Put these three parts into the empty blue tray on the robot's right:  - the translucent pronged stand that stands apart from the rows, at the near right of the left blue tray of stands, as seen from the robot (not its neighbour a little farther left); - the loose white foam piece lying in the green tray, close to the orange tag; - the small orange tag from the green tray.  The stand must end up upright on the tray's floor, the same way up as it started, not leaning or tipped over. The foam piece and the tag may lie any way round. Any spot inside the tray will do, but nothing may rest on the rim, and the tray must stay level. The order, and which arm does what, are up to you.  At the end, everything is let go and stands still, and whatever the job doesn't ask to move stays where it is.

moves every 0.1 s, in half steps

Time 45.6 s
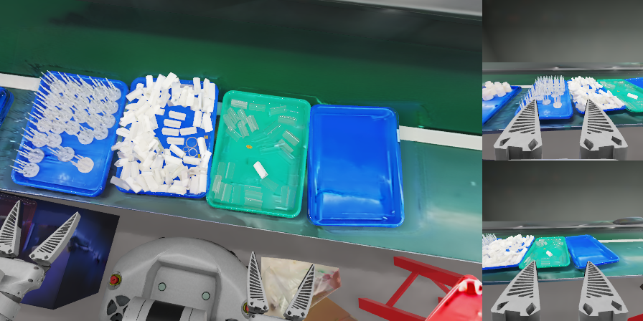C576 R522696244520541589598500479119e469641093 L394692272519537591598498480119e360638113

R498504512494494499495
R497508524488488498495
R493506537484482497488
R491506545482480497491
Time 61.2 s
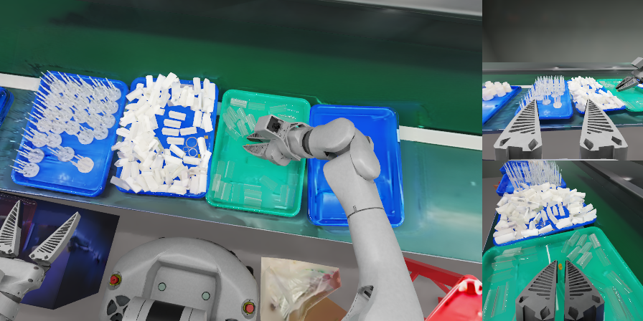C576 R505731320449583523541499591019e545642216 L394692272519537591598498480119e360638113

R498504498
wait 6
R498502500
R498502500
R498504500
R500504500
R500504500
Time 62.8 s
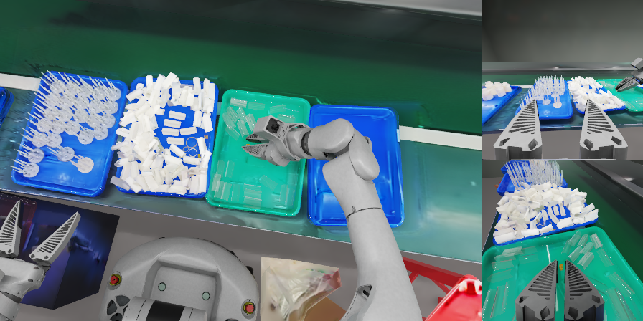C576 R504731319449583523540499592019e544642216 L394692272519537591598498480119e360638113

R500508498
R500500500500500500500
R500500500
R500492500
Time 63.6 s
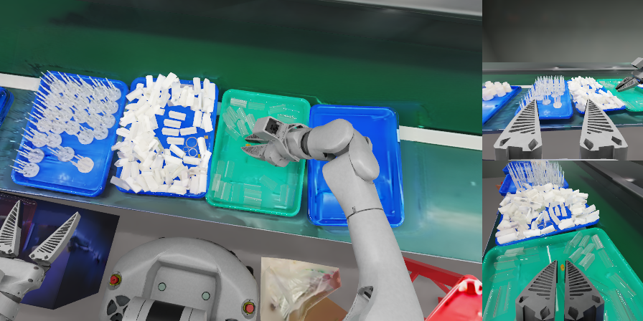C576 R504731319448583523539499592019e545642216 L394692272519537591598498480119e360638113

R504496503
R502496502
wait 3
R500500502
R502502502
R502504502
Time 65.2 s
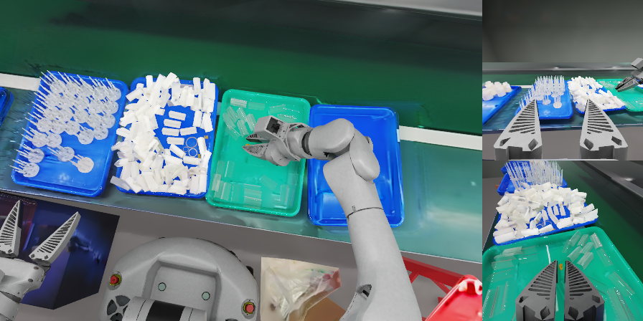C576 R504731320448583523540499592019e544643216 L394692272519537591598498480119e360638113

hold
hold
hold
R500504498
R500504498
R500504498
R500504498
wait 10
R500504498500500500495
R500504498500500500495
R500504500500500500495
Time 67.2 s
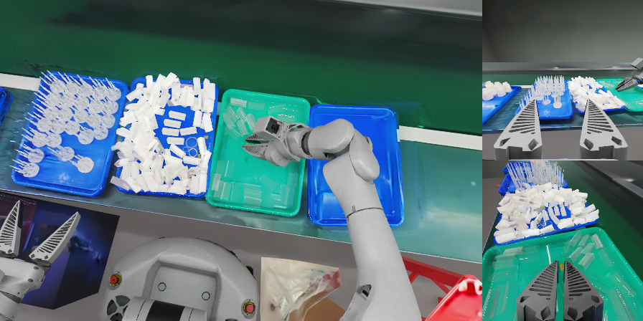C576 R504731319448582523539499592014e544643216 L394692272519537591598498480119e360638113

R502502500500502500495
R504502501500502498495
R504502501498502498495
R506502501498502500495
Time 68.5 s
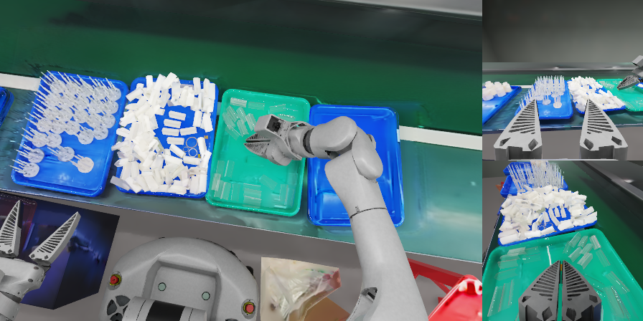C576 R505728319449583522539499592004e546641216 L394692272519537591598498480119e360638113

R498488502
R496492501
R495492503
R495492503
R495492503
R495494503
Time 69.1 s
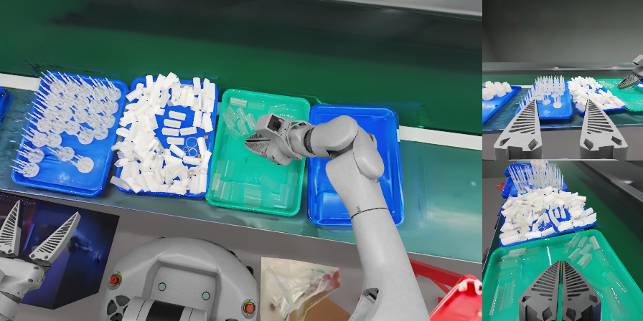C576 R505727319449583523539499592004e546640215 L394692272519537591598498480119e360638113

R498498502
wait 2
R502476498
R507454497
R539442489500510498500
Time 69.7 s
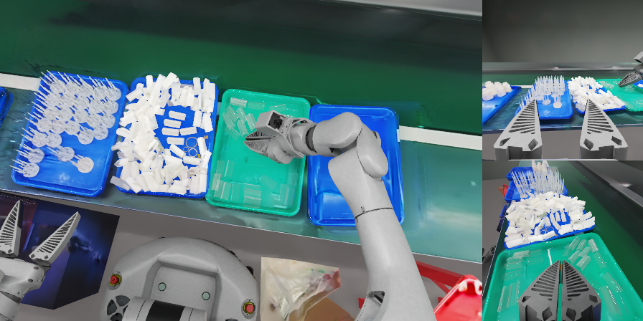C576 R505721318448583523540500592004e549638214 L394692272519537591598498480119e360638113

R569444479500518498500
R608470468500526498500
R632494460500530500500
R642510452500532500500
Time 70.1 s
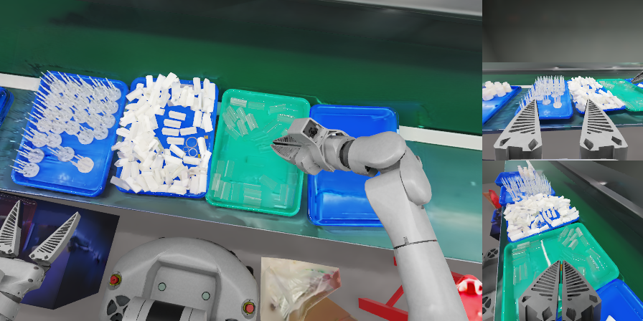C576 R525715313453582532555499584004e559634201 L394692272519537591598498480119e360638113

R641514448498534498500
R634514449498532498500
R630512452498530498500e522504431
R610516458500528500500e513510443
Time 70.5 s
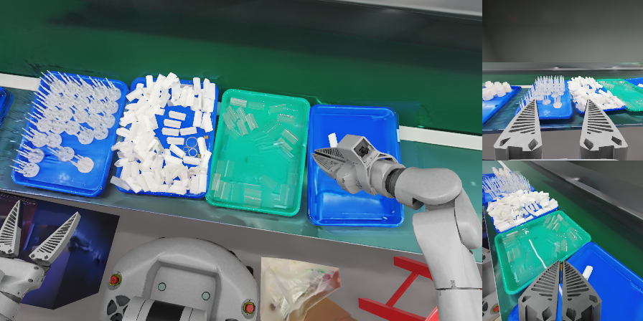C576 R550714306461582542572498570004e564633188 L394692272519537591598498480119e360638113

R591542451496526499500
R566552462496516499500
R550552475498508498500
R527548487
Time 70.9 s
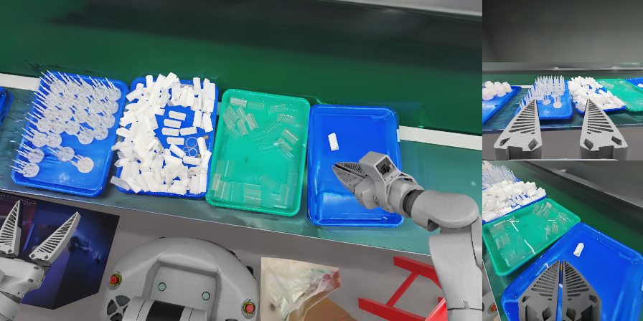C576 R562723300466582545578499562004e565635182 L394692272519537591598498480119e360638113

R510544492
R501534496
R501530496
R500520498
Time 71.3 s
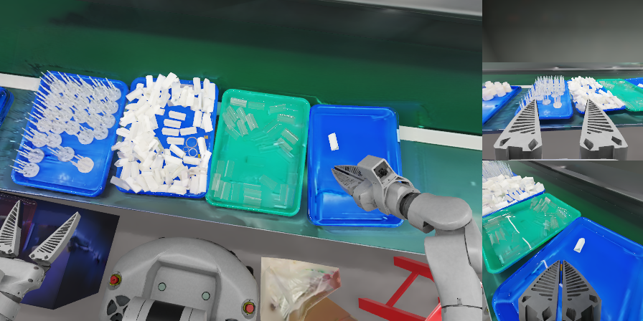C576 R563727299466582545578499562004e564637183 L394692272519537591598498480119e360638113

R500512498
R500506498
R501506496
R501506496
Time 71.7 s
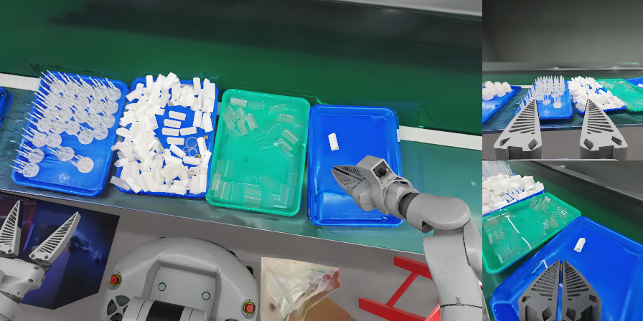C576 R563728299466582545579499562004e564637183 L394692272519537591598498480119e360638113

R501506496
hold
hold
hold
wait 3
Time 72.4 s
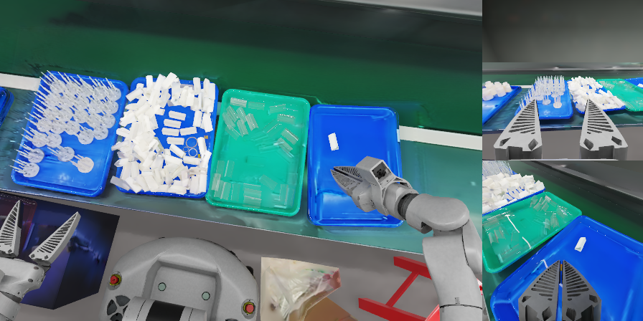C576 R563729299466583545578499562004e564637183 L394692272519537591598498480119e360638113

R502498500500500500518
R500498500500500500518
R500474500500498500511
R500450500
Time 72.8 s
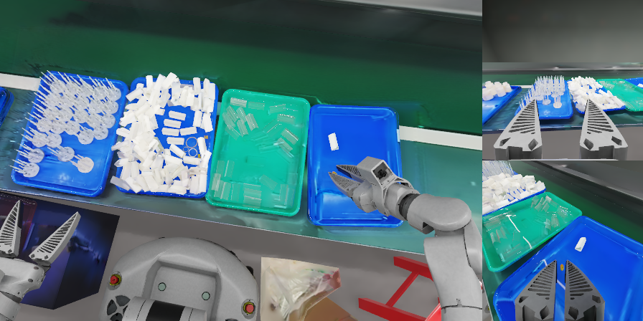C576 R563728298465583544578499563021e564636182 L394692272519537591598498480119e360638113

R489412504
R477386504
R438398502500496502500
R406426502500490502500
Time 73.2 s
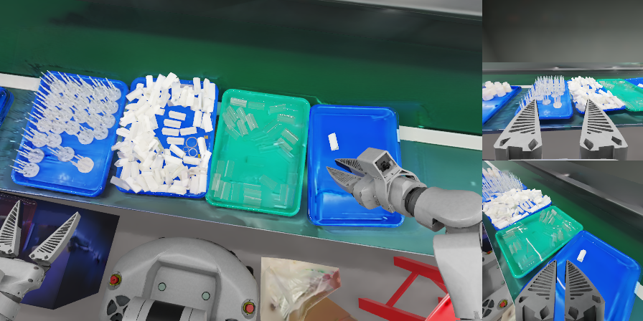C576 R555710298464583543576499565021e567630180 L394692272519537591598498480119e360638113

R378458501500486500508
R365476500502484500508e497514507
R358488497502484502508e491526517
R353520480494484501505
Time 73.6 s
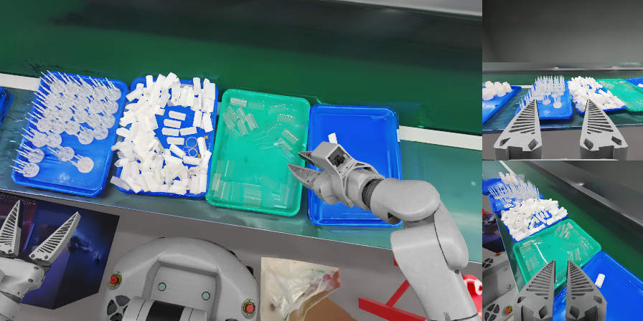C576 R529704299461583541569498572030e566631182 L394692272519537591598498480119e360638113

R350512483496484501506
R350494495500484502505
R352490498500484502507
R352486498500484502505
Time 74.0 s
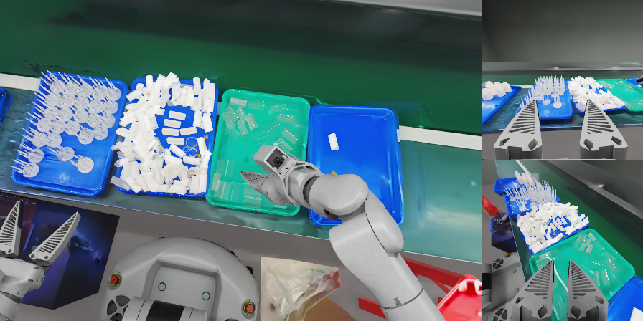C576 R502705298457583535562499579037e562636191 L394692272519537591598498480119e360638113

R350486497500484502506e458544569
R350486497500484502505e449546574
R348502487498482502506
R349496489498482502505
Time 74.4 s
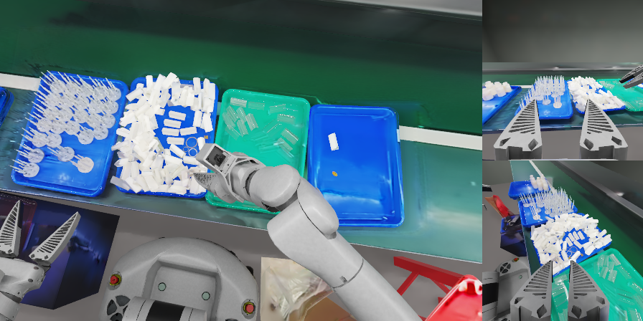C576 R474704298453583530553499585043e553643204 L394692272519537591598498480119e360638113

R350488495500482502507
R350488495500484502505
R352488496500484502506
R351490493500482502505
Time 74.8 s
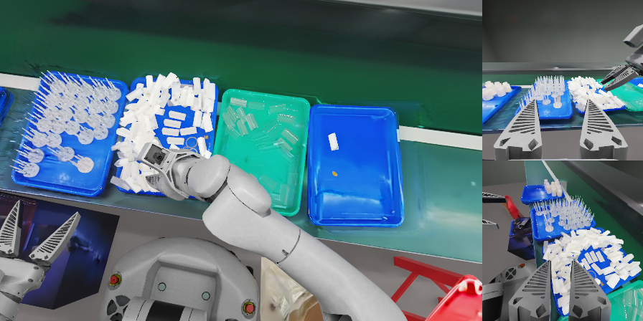C576 R445703297450583525544500590050e538647218 L394692272519537591598498480119e360638113

R353494500500484500506
R356498507500486500500
R364504508500490500500e406488553
R375506512e408488541
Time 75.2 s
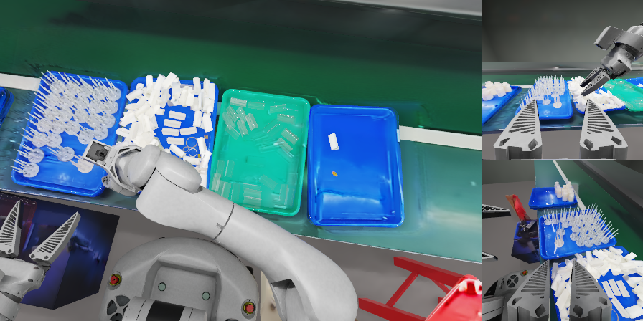C576 R420705299449583521537500593054e520647229 L394692272519537591598498480119e360638113

R395502514
R413506509
R440504507
R460500505
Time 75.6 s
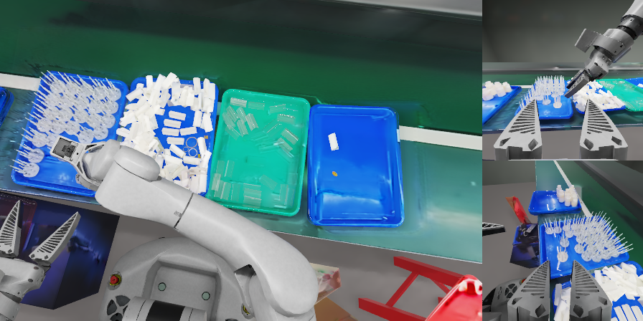C576 R405707300448583520536500593054e508647233 L394692272519537591598498480119e360638113

R479498502e494486509
R491498502e505486507
R499492506
R500496502
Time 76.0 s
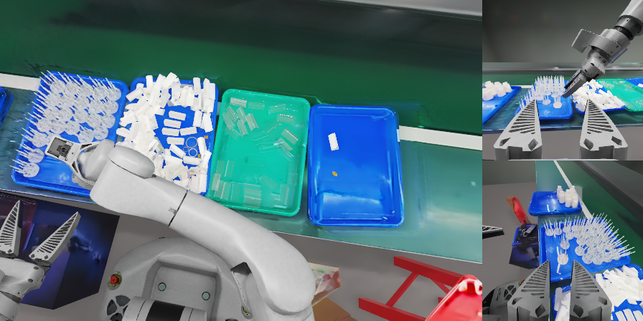C576 R403707301448583521536499593054e507645234 L394692272519537591598498480119e360638113

hold
hold
hold
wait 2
R493514505
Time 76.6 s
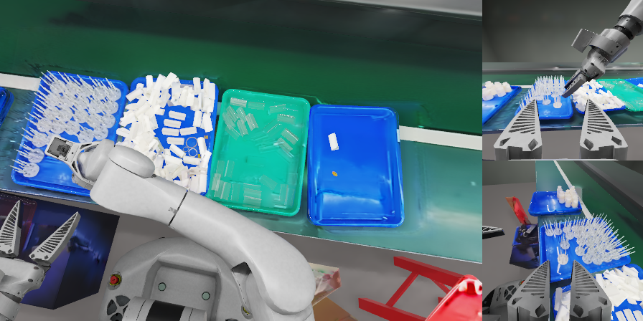C576 R403708301448583521536500593054e506645234 L394692272519537591598498480119e360638113

R484530509
R473544513
R465552514
R463550511
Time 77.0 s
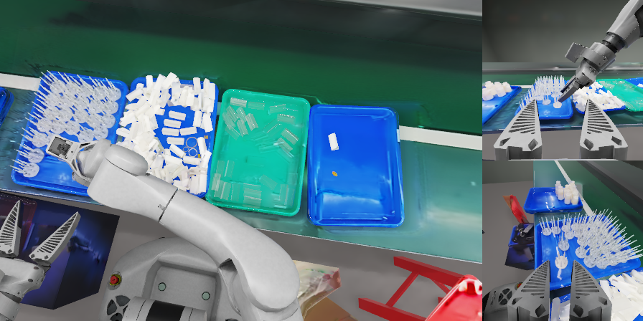C576 R399716304448583521537499593054e502647233 L394692272519537591598498480119e360638113

R466544508
R475532503
R482522500
R490510500500500500467
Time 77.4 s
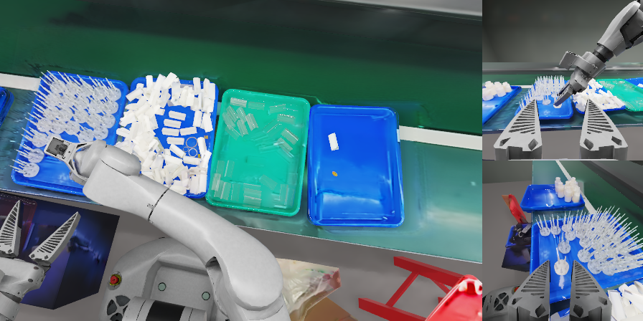C576 R394722305448583521537500593046e497648232 L394692272519537591598498480119e360638113

R496504499500500500467
R500502500500500500484
R500502500500500500495
R500502500500500500495
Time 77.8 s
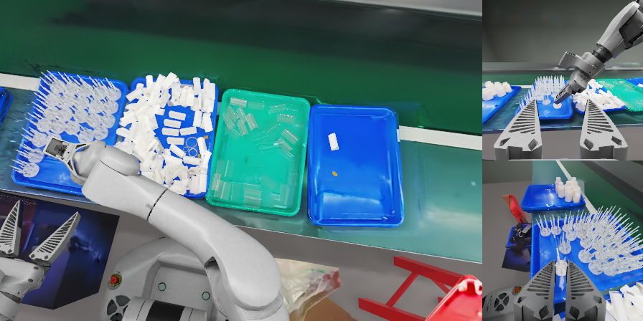C576 R394722305448583521536500593027e497648232 L394692272519537591598498480119e360638113

R500502500500500500495
R500500500500500500505
R502498500
R502482500
R500468500
R500466500
R500472498
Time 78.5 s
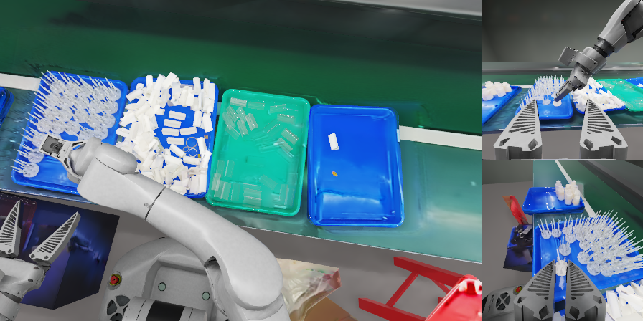C576 R394718305448583521536500593027e497647233 L394692272519537591598498480119e360638113

R502484500e511486508
R502492500e509488506
R503494507
R501496504
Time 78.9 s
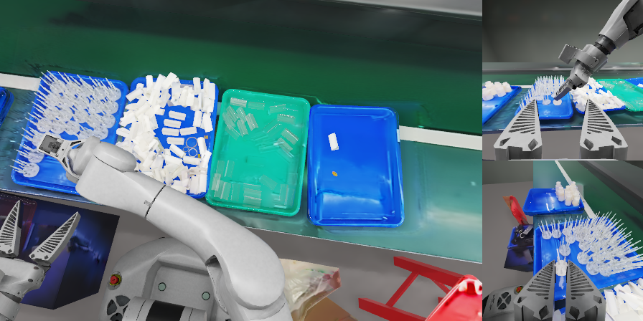C576 R394716305448583521536500593027e498645234 L394692272519537591598498480119e360638113

hold
hold
hold
hold
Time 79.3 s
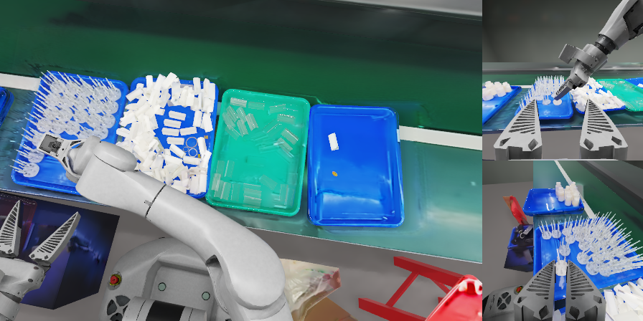C576 R394716305448583521536500593027e498645234 L394692272519537591598498480119e360638113

R500476500
R500452500
R520424502
R540412502502504500500
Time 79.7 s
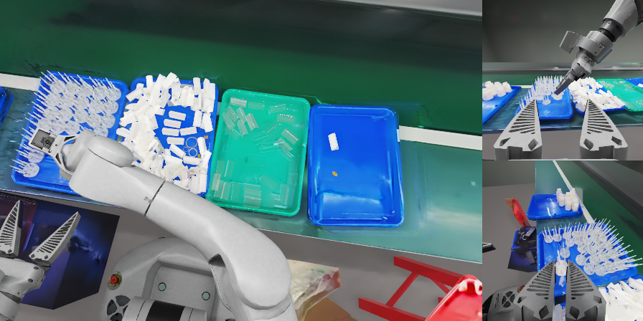C576 R396705305447582521537500593027e501641236 L394692272519537591598498480119e360638113

R584436506502510498500
R617472504500516498500e590498489
R640498505498518498500
R649504509500518498500
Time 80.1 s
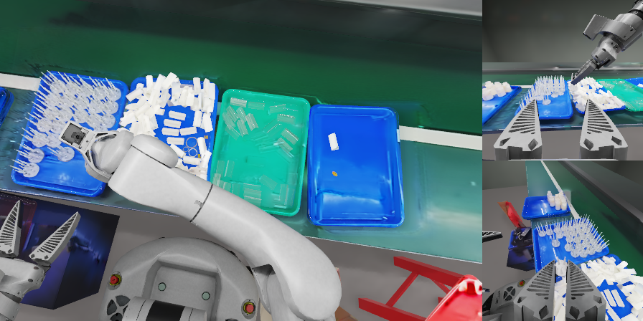C576 R417698306450582527546499589027e517640233 L394692272519537591598498480119e360638113

R652510505498518498500
R651514501498518498500
R648510502498520500500
R649510500498520500500e602480438
